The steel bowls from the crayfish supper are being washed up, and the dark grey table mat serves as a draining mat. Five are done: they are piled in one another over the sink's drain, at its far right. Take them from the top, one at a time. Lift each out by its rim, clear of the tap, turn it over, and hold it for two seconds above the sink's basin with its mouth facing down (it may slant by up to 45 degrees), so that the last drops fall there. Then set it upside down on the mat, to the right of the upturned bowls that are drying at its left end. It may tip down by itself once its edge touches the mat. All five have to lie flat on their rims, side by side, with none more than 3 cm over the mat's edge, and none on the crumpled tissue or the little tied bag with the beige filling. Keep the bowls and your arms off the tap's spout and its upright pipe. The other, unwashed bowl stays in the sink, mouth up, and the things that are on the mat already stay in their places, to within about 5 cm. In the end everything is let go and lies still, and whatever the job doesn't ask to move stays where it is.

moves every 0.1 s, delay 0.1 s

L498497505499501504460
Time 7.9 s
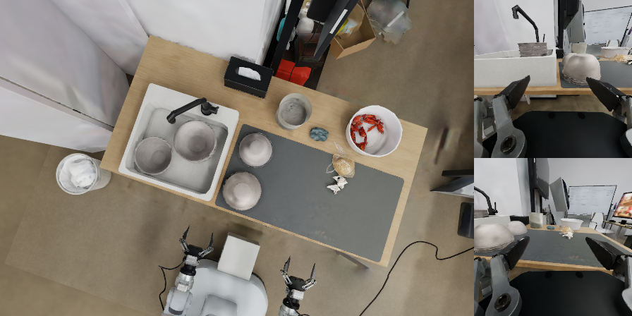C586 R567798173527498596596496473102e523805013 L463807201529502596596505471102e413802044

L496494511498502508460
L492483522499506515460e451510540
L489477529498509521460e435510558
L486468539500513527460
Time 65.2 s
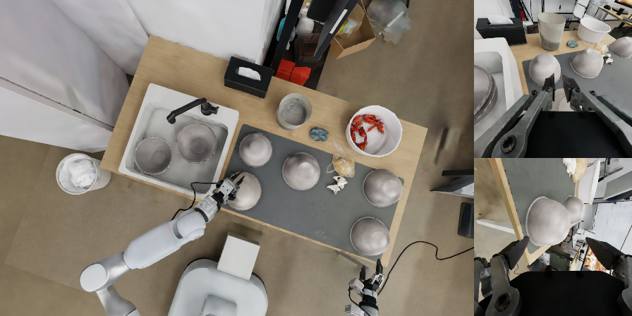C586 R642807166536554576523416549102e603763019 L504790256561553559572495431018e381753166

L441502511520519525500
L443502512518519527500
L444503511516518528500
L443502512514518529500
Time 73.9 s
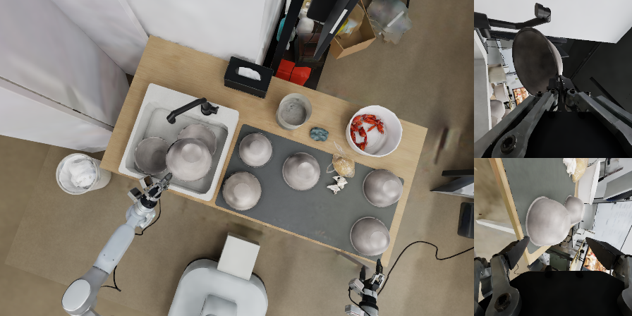C586 R642807166536554576523416549102e603763019 L440765256559445559460417462007e363760144

hold
hold
hold
hold
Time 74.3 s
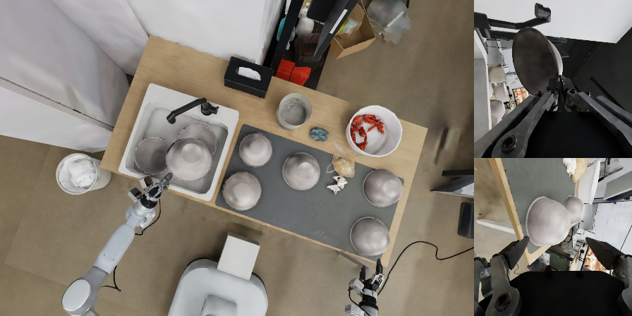C586 R642807166536554576523416549102e603763019 L440765256559445559460417462007e363760144

hold
hold
hold
hold
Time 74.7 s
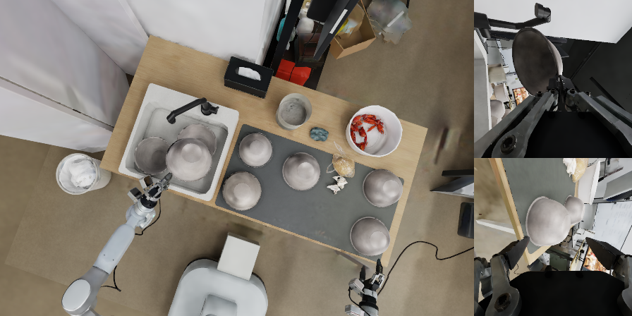C586 R642807166536554576523416549102e603763019 L440765256559445559460417462007e363760144

hold
L509501497499501501494
L518502493
L534503487498503503494
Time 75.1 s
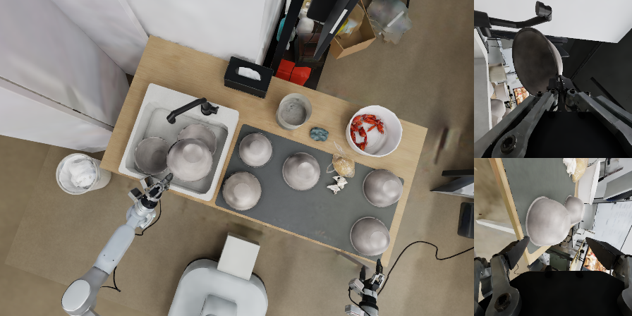C586 R642807166536554576523416549102e603763019 L442766256559445559460416463007e363760143

L546506484497505504494
L557506479496506504494e502512496
L564506477496506505494e504517497
L567505475495507504494
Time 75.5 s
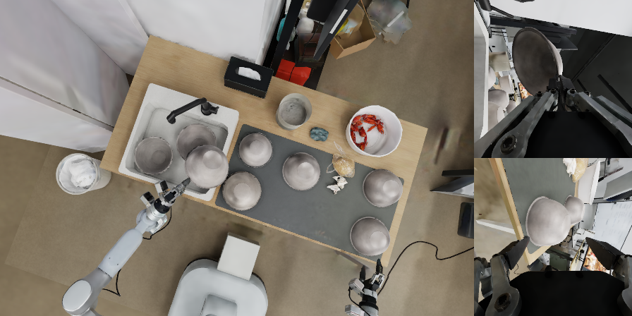C586 R642807166536554576523416549102e603763019 L460768250566453558464412469007e363761143

L567505476495507505494
L568505476496507506494
L568504475497507506494e515524506
L568505476497507506494e518529506
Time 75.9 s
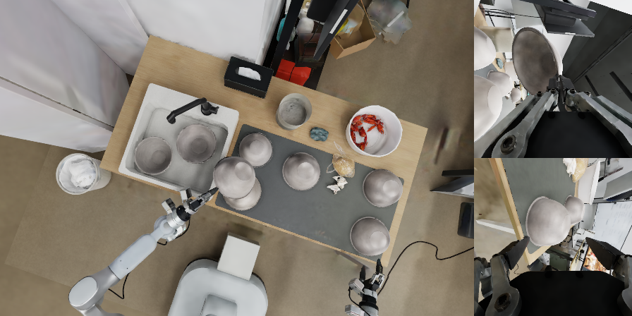C586 R642807166536554576523416549102e603763019 L487772241575463554470407478007e367767146

L565504477496506505494
L565504477496506505494
L566504476497507505494
L567505476497507506494e532528514
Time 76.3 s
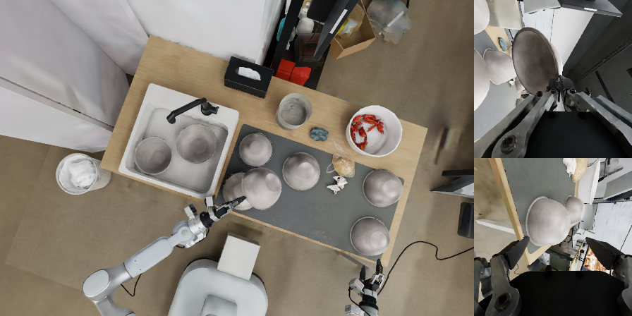C586 R642807166536554576523416549102e603763019 L513775232582473550477404486007e375776150

L566506477497506506494e536530512
L565503478497506505494
L565506478497506506494
L565505479498506505494
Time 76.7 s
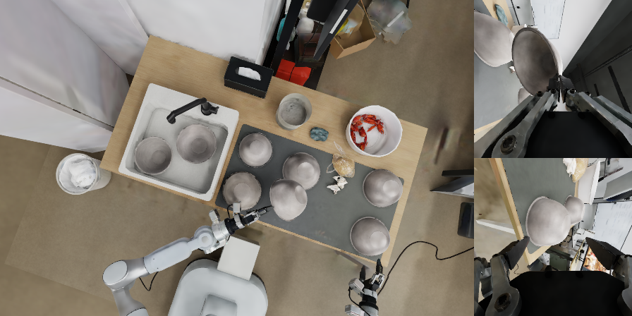C586 R642807166536554576523416549102e603763019 L539778223589483543485401492007e390786156

L566507478498506506494e549520514
L566509479498506506494e552520511
L564506480497505505494
L564510481498505506494
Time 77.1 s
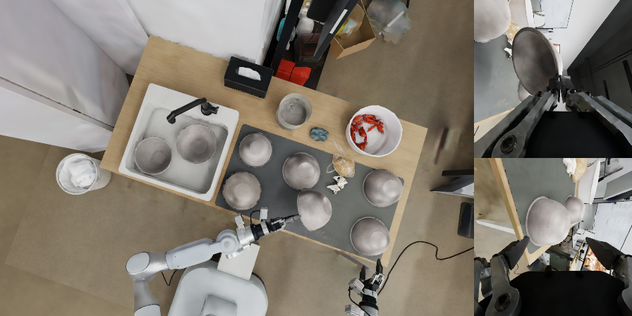C586 R642807166536554576523416549102e603763019 L565781214593493536493400497007e409792162

L565509480499505506494
L562511481499505505494e556506504
L559511483499505505494e555505501
L546512488498503504494
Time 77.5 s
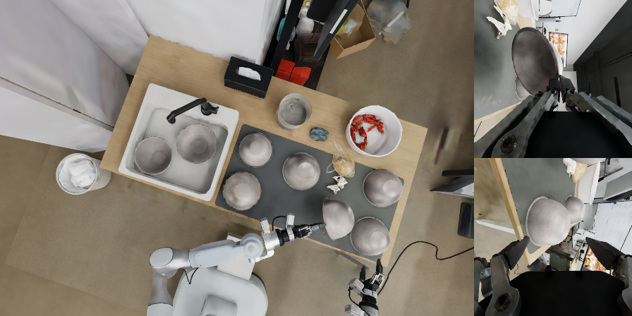C586 R642807166536554576523416549102e603763019 L591785205596500528501400499007e429794166

L533512493499502503494
L517516497
L506517499
L501517500
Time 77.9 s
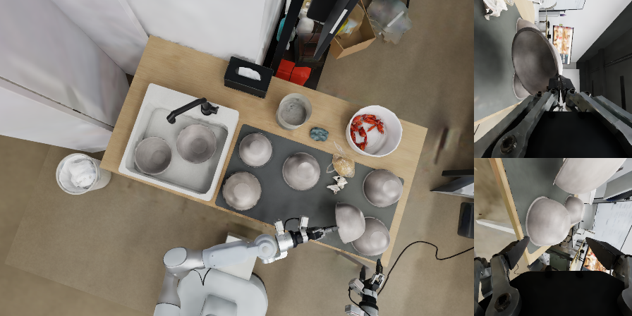C586 R642807166536554576523416549102e603763019 L602789203597503526503400500007e441794165

L501516498
L502510498e500497503
L502504497e500495504
hold
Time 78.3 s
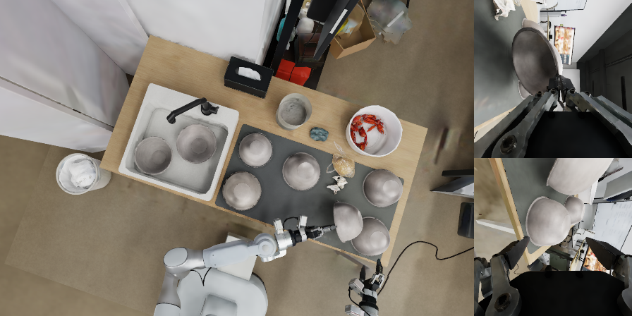C586 R642807166536554576523416549102e603763019 L602794203597504526504400501007e441795165

hold
hold
hold
L498497499499502502540
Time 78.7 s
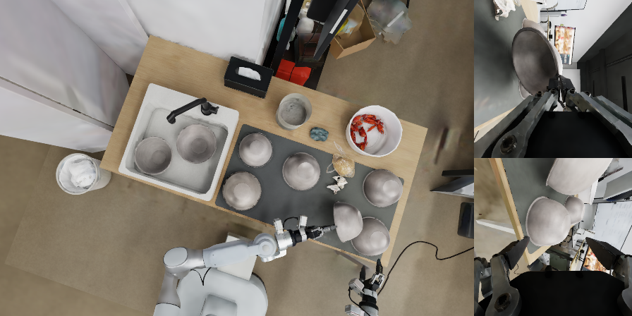C586 R642807166536554576523416549102e603763019 L602794203597504526504400500007e440794166

L495495498498504504540
L490497498498503507540
L486502498498501510540
L487506496498500511540
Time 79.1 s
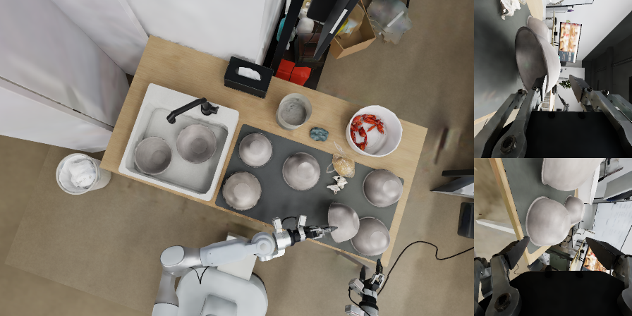C586 R642807166536554576523416549102e603763019 L599795202597513522512401503049e438791168

L488507497499500511540
L492512497499501511531e497485510
L495516498498500511518e501486510
L498522499498500512508
